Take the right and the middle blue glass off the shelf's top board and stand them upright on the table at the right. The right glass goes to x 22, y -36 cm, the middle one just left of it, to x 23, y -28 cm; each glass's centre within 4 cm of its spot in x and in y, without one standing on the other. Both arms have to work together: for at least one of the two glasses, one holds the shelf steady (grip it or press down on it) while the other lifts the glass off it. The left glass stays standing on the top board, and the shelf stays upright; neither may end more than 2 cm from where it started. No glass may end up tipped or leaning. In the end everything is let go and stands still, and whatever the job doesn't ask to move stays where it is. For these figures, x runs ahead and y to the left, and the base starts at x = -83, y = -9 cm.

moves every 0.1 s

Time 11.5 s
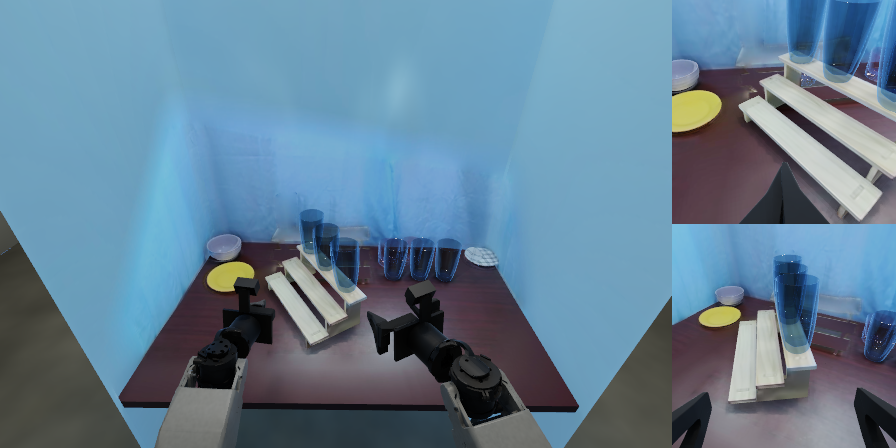C531 R526619372457517588590500544088e571655227 L460636392515527595599500484000e452653236 E500531

B519506500
B519505500
B519505500
B519506500
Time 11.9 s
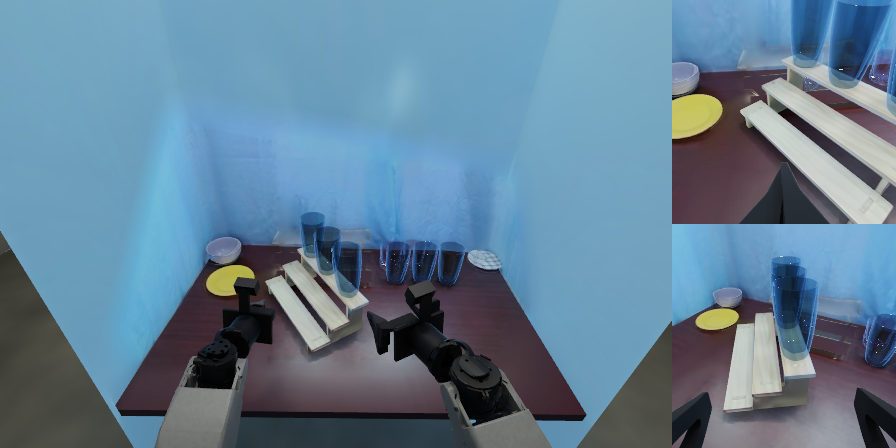C532 R523621370457517589590500544088e568657226 L457638391515527595599500484000e449656234 E500531

B519506500
R500498500 B519506500
B519506500
B519506500
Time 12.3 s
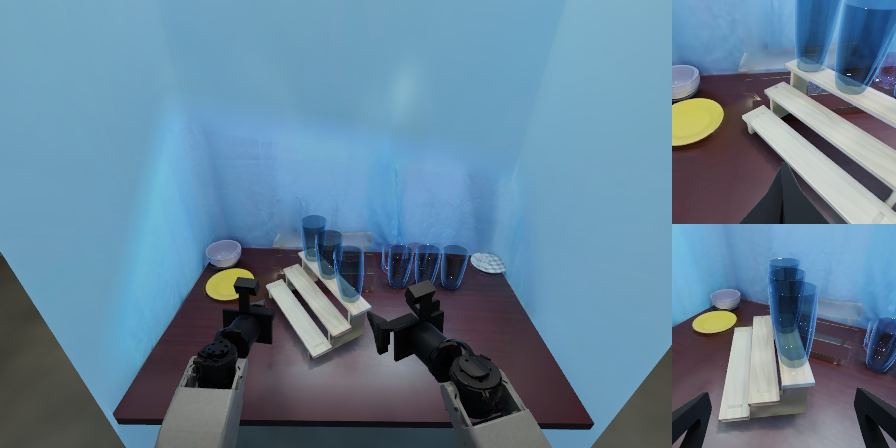C531 R526625370457517589590500544088e571661226 L460642391516527595599500484000e452659235 E500531

B519506500
B519506500
B519506500
B518506500
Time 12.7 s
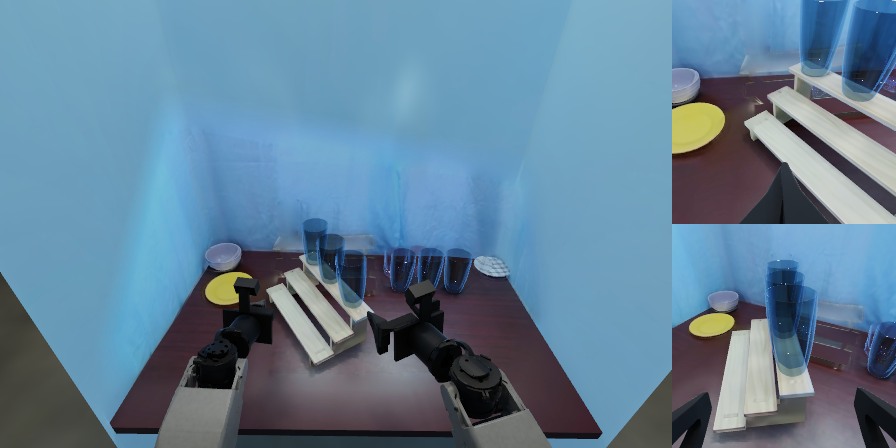C531 R525618368458517589590500543088e569654223 L460635389516527595599500483000e451653233 E500531

B518506500
B518506500
B519506500
B519506500
